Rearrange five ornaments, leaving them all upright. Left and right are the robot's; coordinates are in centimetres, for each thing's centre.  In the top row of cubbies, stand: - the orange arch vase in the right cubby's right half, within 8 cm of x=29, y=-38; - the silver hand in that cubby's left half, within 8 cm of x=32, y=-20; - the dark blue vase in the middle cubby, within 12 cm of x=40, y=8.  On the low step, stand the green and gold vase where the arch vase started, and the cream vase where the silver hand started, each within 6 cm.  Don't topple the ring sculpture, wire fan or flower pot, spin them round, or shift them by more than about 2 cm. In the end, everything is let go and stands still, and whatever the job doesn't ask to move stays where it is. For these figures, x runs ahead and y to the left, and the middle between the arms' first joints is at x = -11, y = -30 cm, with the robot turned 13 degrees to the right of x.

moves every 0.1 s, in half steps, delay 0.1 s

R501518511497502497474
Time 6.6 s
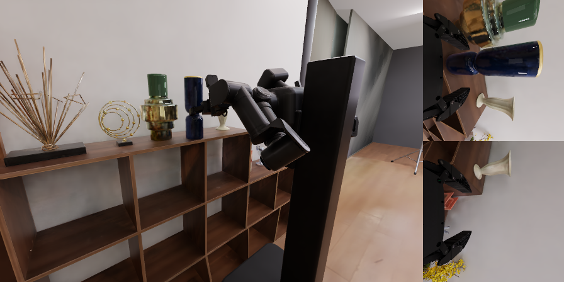C514 R614514589423524560561496579106e695552514 L485521486465530589593499537105e551542381

R504536522494502495474
R507572538488504489478
R508596552485506487489e488514492
R503610551485504487500e484516473
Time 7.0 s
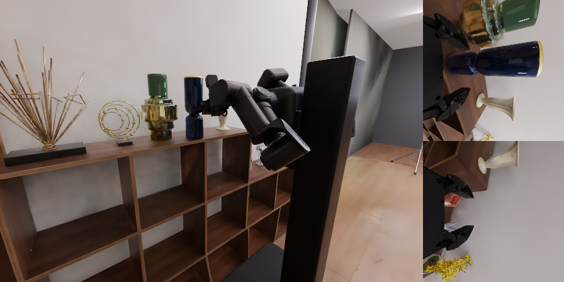C514 R617524597428531562564496577081e693554515 L485521486465530589593499537105e551542381

R503618542484504488500
R501626538484504491500
R503632540485504492500e502490443
R502642534486504495500e512474441
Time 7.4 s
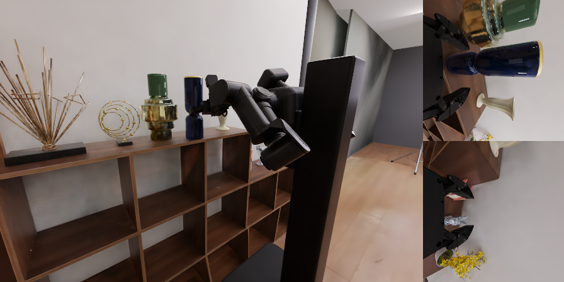C514 R620549610435543563568496573080e690557508 L485521486465530589593499537105e551542381

R509648532486506495500
R510652525486506498500
R510648525490506499500
R513650519492508501500
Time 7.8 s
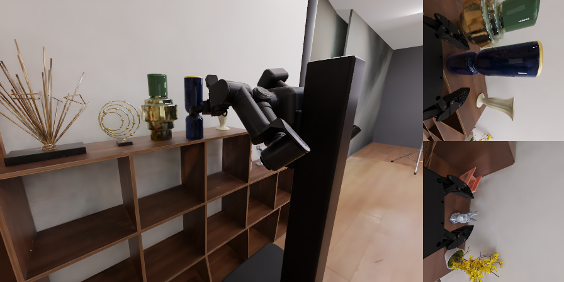C514 R623577618440548564572498570080e691554501 L485521486465530589593499537105e551542381

R512648516493508502500e494504495
R514650515495508506500e492510501
R518652513496506505500
R518650510499506504500
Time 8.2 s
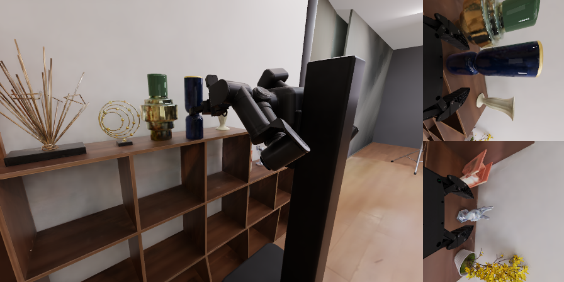C514 R626606622442548566575500566080e687558500 L485521486465530589593499537105e551542381

R515646510502508507500
R513638506502508510500
R514630505503508508500e463538537
R512596505503506505500e479524540
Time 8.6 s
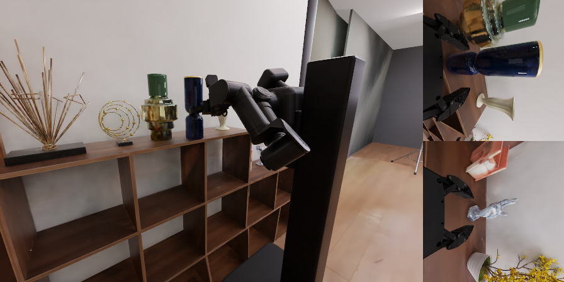C514 R630633625444542571579502561080e680565503 L485521486465530589593499537105e551542381

R506568500500502503500
R502528501
R500510500
hold
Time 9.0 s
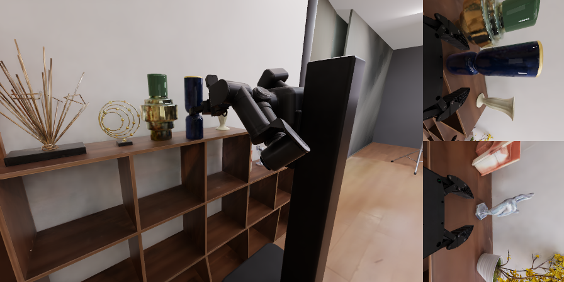C514 R631641625444541572579502561080e677568508 L485521486465530589593499537105e551543381

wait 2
R488500511 L494500498504502501500
R477500523501498498500 L490498494510504504500
R459500544 L481496491518506507500
R448500563503498497500 L474494490523508510500
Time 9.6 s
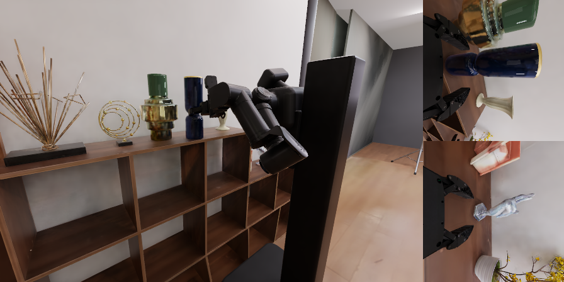C514 R628641628444541572579502561080e675569511 L483521485466526591594500535105e552548385

R438496574e478514568 L475494502525508508500e500588579
R440494575e474512573 L475492510524508505500e500562564
R452496561 L477494538516506503500
R462498547 L477498560507502501500
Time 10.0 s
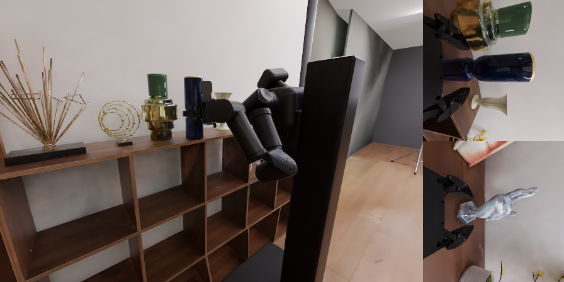C514 R615641642443541572579501562080e670572523 L477521487469509595595500531105e550563398

R477500533 L484498571
R483498525 L486500570
R492498515 L492500554e450490493
R498498506 L496500539e467486490
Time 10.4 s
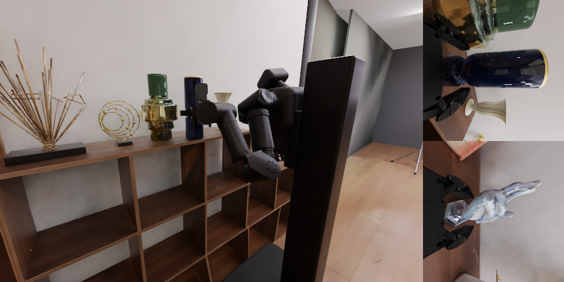C514 R611641647443541572579501562080e667573528 L473520499470508595595501530105e540565400

L498504517
L502502507
hold
hold
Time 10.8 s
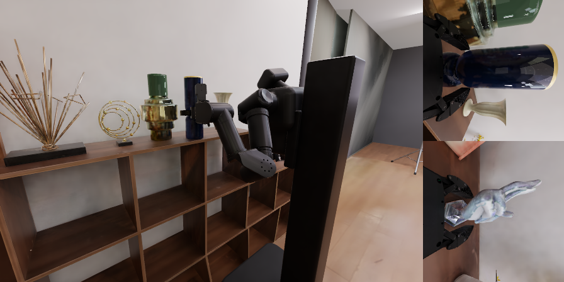C514 R612641647443541572579501562080e667574528 L473520502470508595596501530105e537564399

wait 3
R500500500500500500460 L500498500500500500460
R500500500500500500460 L500498500500500500460
R500500500500500500460 L500500500500500500460
R500502500500500500460 L500498500500500500460
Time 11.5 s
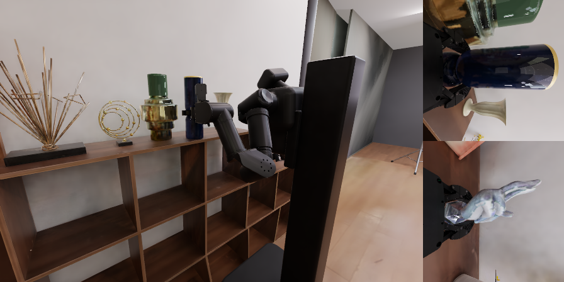C514 R612641647443541572579501562048e667573528 L473521502471509595596500529081e537564399

R500500500500500500460 L500492500502500501460
R500500500500500500464 L500492500502500501460e501490487
R500492500500500500464 L500484500502500501460e490484484
R500482500500500500464 L500478500
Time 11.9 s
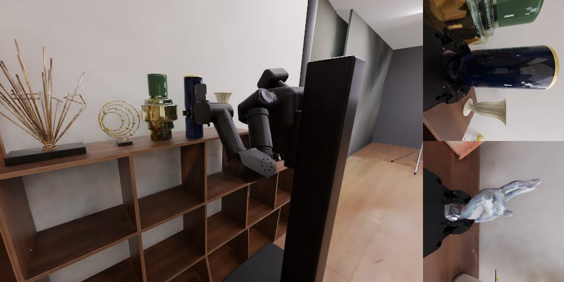C514 R612641647444541571579500562037e667573528 L473520502471509595596500529077e536562398

R502470501 L498472499
R502460507 L497470497
R501468508 L498480499
R500482506 L498492499
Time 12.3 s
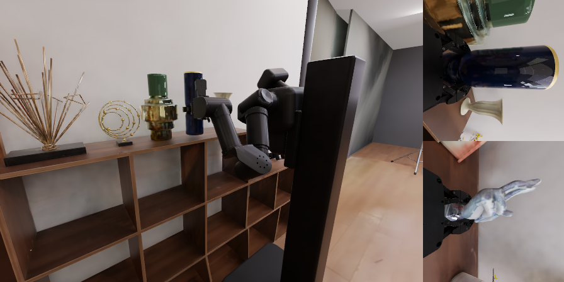C514 R612637647444542571578501562037e669572527 L473515502471509595596500529077e532560396

R499490504
R500490506
R500490506
R500490506
R499490504
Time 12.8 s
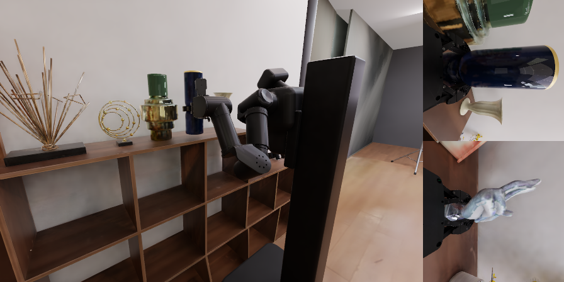C514 R612637647444542571579501562037e670572527 L473515502471509595596500529077e531559396

R499494504
R500496503
hold
hold
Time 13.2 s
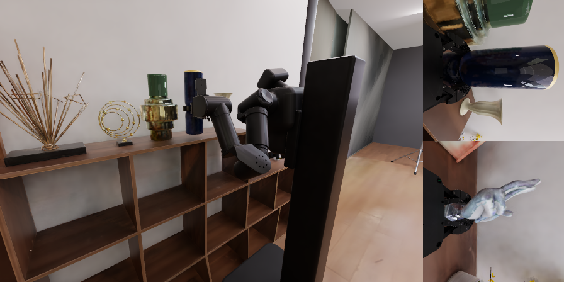C514 R612636647444541572579500562037e670572525 L473515502471509595596500529077e532559396

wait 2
R499500480500502500490 L504496483500502500490
R499500459500506500490 L507492464500506500490
R494508413500508500490 L509492431500510500490
R492510381499510502490 L512494407498512499490
R489510358497508500490 L511502387498514499490
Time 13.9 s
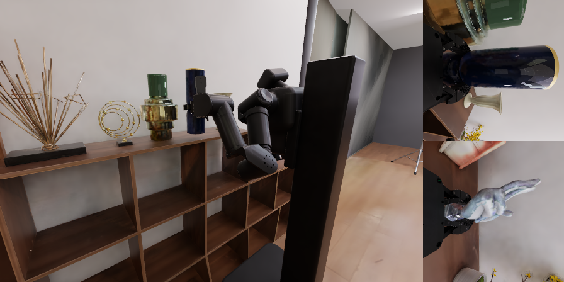C514 R611635634448540576582500557037e673571514 L477513490480508598598501520077e538559394

R487508351497506500490e539462401 L512510380498516499490
R483508350e545452418 L503530384501516498490
R480510347 L500548391500518497490
R477510347497496500490 L489584416500516494490
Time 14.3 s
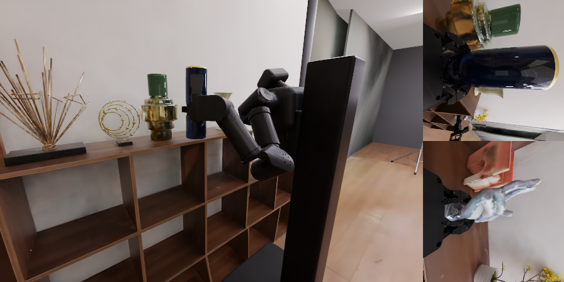C514 R608635606450540577584499554037e679564496 L479517466494509599600502505076e549558393

R476508349497494500490e533450447 L484606439501514496490
R473508349496488499490e542448470 L479622466502512491490
R468508348496480499490 L476626482502510494490e514504505
R464508349497476500490 L479628490502508494490e511500502
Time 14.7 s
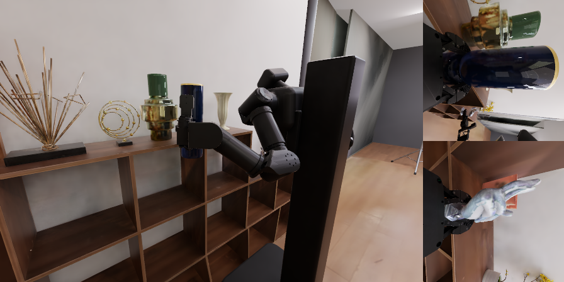C514 R604635581446540574580499559037e684556488 L475537457502509600600503498076e554560395

R464508352497474500490e528466495 L484634488501504493490
R456510356496470499490e529474509 L487634491501502493490
R445510356496466499490 L487630494502500494490e495506506
R427506370497466500490 L491628495504496495490e494500500
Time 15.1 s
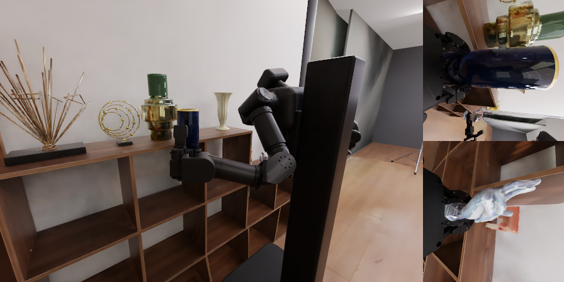C514 R593636550430540560565499576037e688550486 L470567454503510599600503497076e554563398

R414504380497466500490 L497632492502494494490
R392502411498468499490e487528521 L497632495502492494490
R372498434499468502490e477544530 L493628499504490495490e477520523
R356490473500472503490 L486622509504486495490e471516518
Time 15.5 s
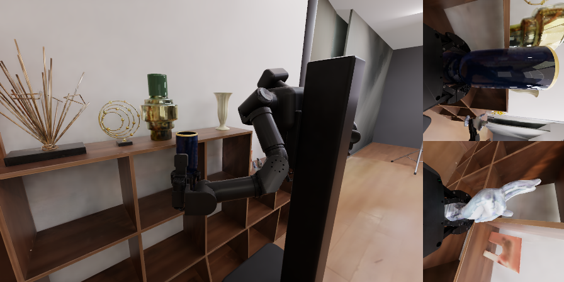C514 R573637531419542541545500589037e685554488 L468594452497509600600502503076e552566402

R354492497500478503490 L483620514501484496490
R351486519502484504490 L474586530501484496490
R351488524500484503490e423574555 L462550544504482495490
R351490521500486503490e415570567 L449516567503478500490e495506509
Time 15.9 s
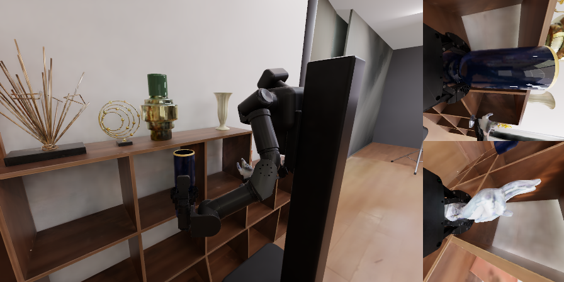C514 R545638533414542529533501595037e672567494 L463612456484510598599501516075e548570407

R351490516503486503490 L442500585503476500490e507500501
R350490502500488503490 L448494606503478500490
R349490493500490503490e386542552 L443502617501472498490
R361494480e388532549 L451504617504474498490
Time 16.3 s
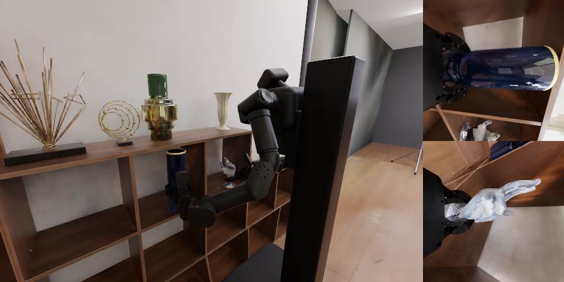C514 R517638535412542523525501597037e654577504 L449614474462511592593501538075e548572411

R416494480e434516536 L478496571504488501490e495504509
R420498470 L476502567503488500490e491506511
R433514476 L478514555500488500490
R453502480e456504526 L496506544e499512526
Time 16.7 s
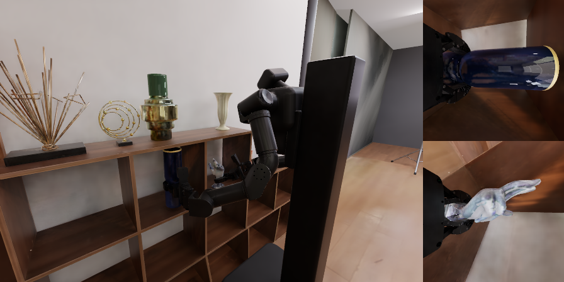C514 R501638531412541522524500597037e640581511 L443617487452510587588500548075e548575416

R471508488e471502536 L493506529503496500490
R478516492 L491512519
R481514489 L499512520
R491510489 L499504513
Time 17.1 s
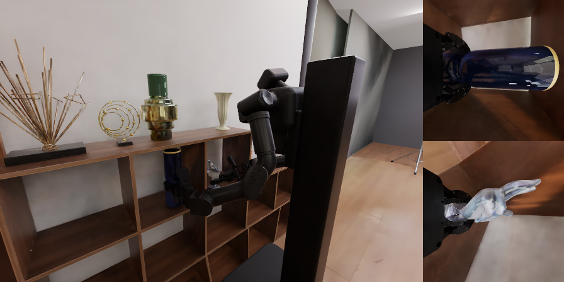C514 R497640531411541522524500597037e634581515 L441619489450510586586500550075e548576419

R498508490e494500516 L501496511
R501508490e498500514 L502494510e495498493
R501508490 L502494510
R502508491 L503494508
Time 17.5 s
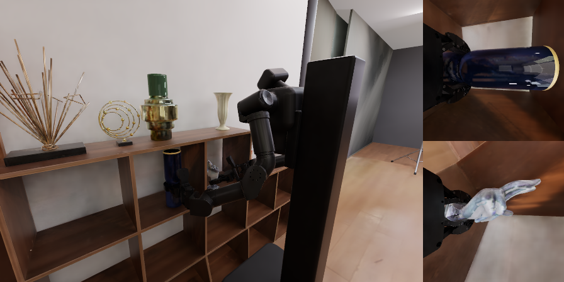C514 R496640531411540522524500597037e633581516 L441620490450510586586500550075e547576420

R502508491 L502494507
R502508491 L502494507
R502508491 L502498504
R502506494
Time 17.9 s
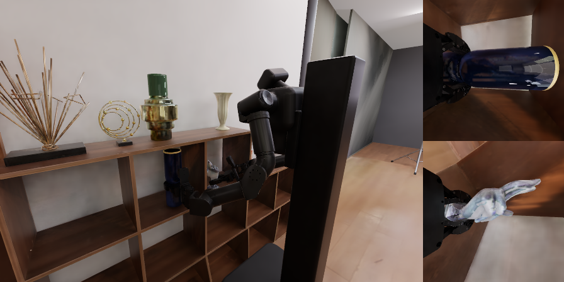C514 R496640530411540522524500597037e632581516 L442619490450509586587500550075e547576419

R504506495
R503506497
R503506497
R503506497
R503506497
R503506497
R503506497
R504506498
R504506498
R504506498
R503506500
R503504500
R503504500500502500540 L500500500500500500531
R503504500500502500540 L500500500500500500531
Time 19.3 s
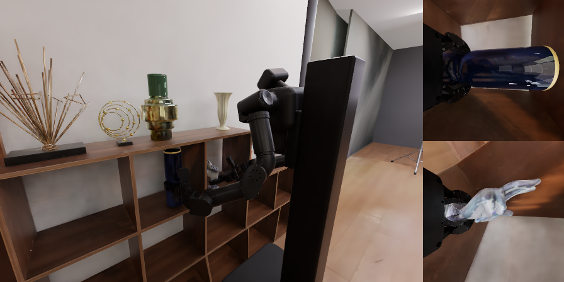C514 R496641530411540522524500597038e633581517 L442619491450509586587500550076e547576419

R517500496500500500540e517500523 L509500484500500500528
R525486498500500503540e531500532 L522508466498500499514e501478450
R560488492503500503534 L537514439e510468434
R585488481502500504524 L555524431494502495500
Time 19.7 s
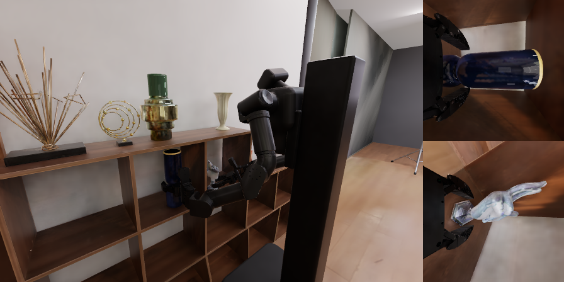C514 R503642528412541522524500597092e640580519 L443616484449506586586501551106e548573413

R610490477500500506513 L548504433497502495500
R621484483502500507500 L535476435e524454433
R625482484502500507500e610468511 L529438430497502497500e525430410
R624482486502502507500 L536418428493506496500
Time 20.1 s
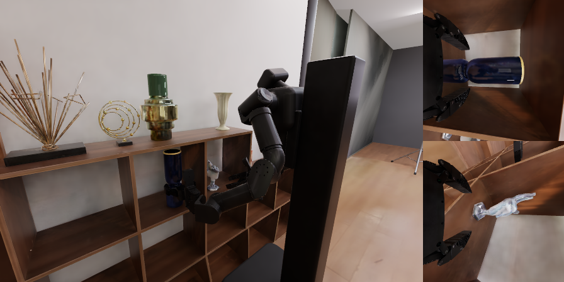C514 R524641524411539522524500597105e658577520 L450611473450506586586500550106e552566402

R624482489502500510500 L532404427493506496500
R624482494502498510500 L526398427493506496500
R626482514503498508500 L521392433494506498500
R621478529503496508500 L516390439494506498500e517390438
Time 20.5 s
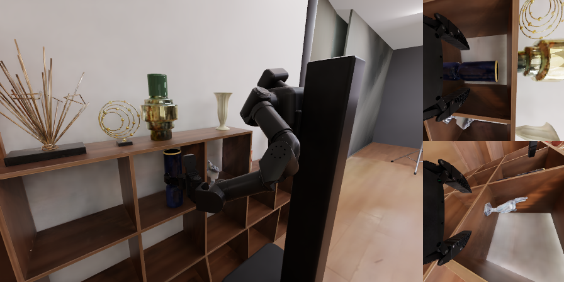C514 R553638523408533521522500597105e678567525 L455585458454508588589500546106e558545384

R609474555502492510500 L508386451493506496500e508386446
R600476574501490508500e551444542 L504386461491508498500
R583474599505490507500e538450544 L495380475493508499500
R574476607505490507500 L485378484491508498500
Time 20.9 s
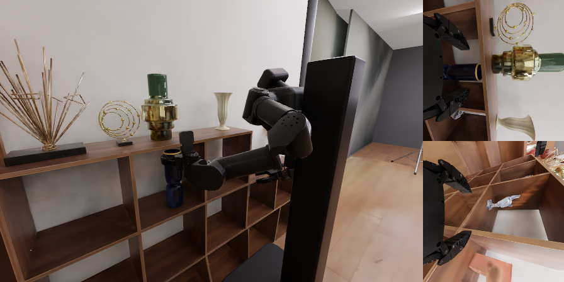C514 R573634535405528514515501599105e688557534 L455559451458510590591499542106e559526376

R556472618505488507500 L477378499491510498500
R545472622505488507500 L472380508493510499500
R533468630505488507500 L468380515493510499500
R527472630503488505500 L464382519493510499500
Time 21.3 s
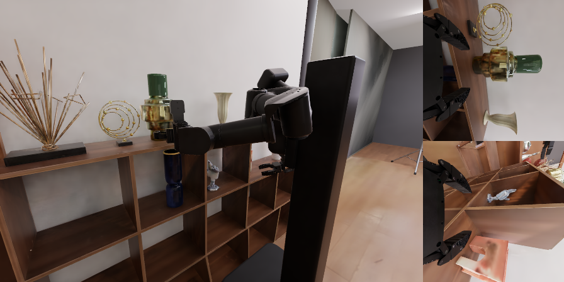C514 R584630558403525505506502600105e690550544 L450533453465512593593499536106e553510372

R522468633506488505500e488498529 L462382522492512501500
R519468633506488505500e483506522 L456384523492510501500
R518468638505492507500 L454382526494508500500e432456505
R516468634506492505500 L454382529494508500500e427460511
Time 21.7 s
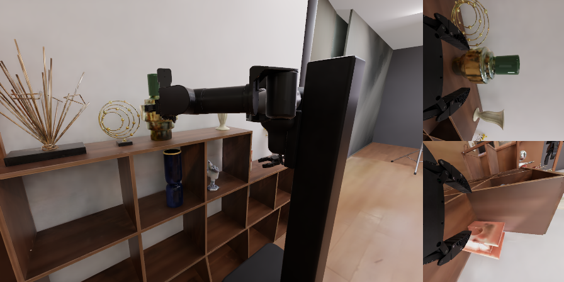C514 R590626583403523495496503600105e687550550 L442508460473514595596499527106e541498372

R510468623506492505500 L455390527494508500500
R506470614505492504500 L456398526494508500500
R501476584505496504500 L466430518496504502500
R499478562505500504500 L474454512497502500500
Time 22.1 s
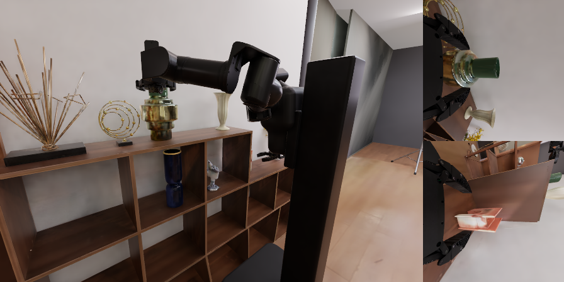C514 R593621603403522489489501599105e680553555 L435487466479516597598501521106e528491375

R496488529 L484482500
R494490513 L491498495
R493492505 L494506492
R495492503 L495506493
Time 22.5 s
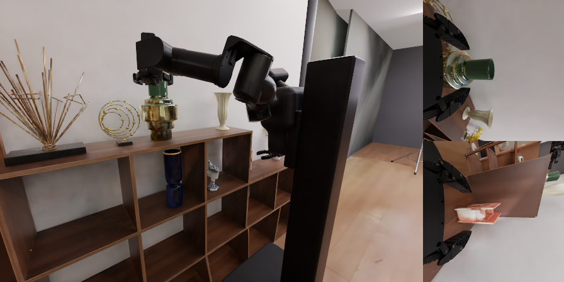C514 R594621607403522489489501599105e677555557 L433484467480516597598500520106e525489377

R495492503 L495506493
R493494502 L495506493
R493494502 L497504495
R496496502 L498502496
hold
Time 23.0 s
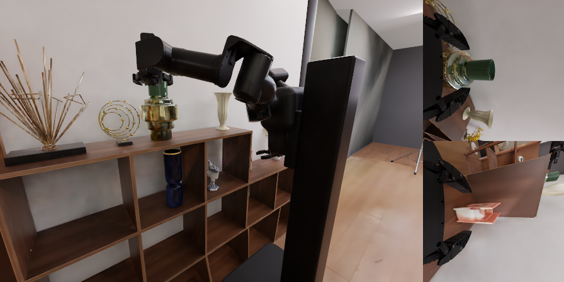C514 R593620607403521490490501599105e676555557 L433485467480517596598500521106e525489377

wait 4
R490500502501492498500
R480500504501484496500
R459500507501476496500
R444498507501472496500
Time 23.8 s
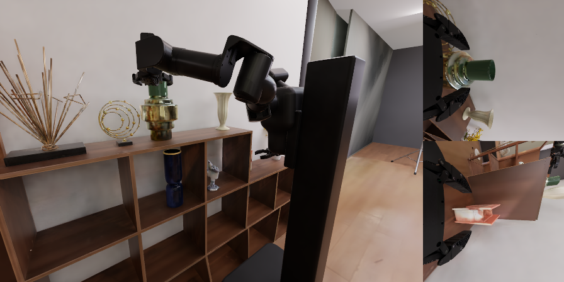C514 R590620607405523481481500598105e673556559 L433485466479517596598500521106e525489377

R418496497501484498500
R406496487
R417500470
R430500471
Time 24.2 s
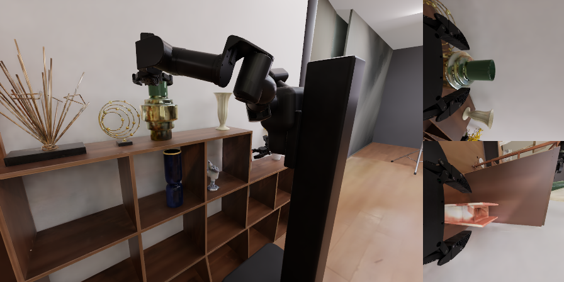C514 R572620605407524473471499596105e664558564 L433485466479517596598500521106e525489377

R450500481
R465500485
R485502492
R494502495
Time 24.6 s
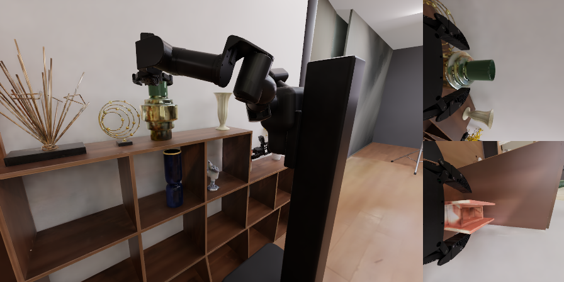C514 R565620602407524472471499596105e663558564 L433485466479517596598500521106e525489377

hold
hold
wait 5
R500500500500500500460
R500498500500500500460
